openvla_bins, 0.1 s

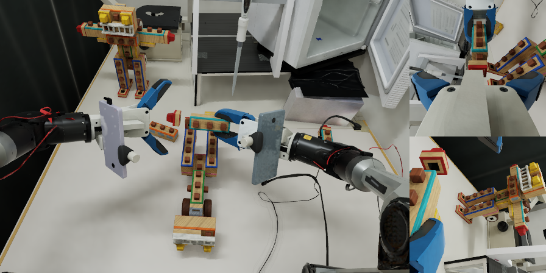R 32 -33 687, -84 -26 47, 9 -93 -35, 29. L -76 -44 679, 88 -10 47, -9 93 36, 29. Camera 705, 5 -66 -75

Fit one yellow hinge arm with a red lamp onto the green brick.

128 128 128 128 128 129 0 128 128 128 128 128 128 0
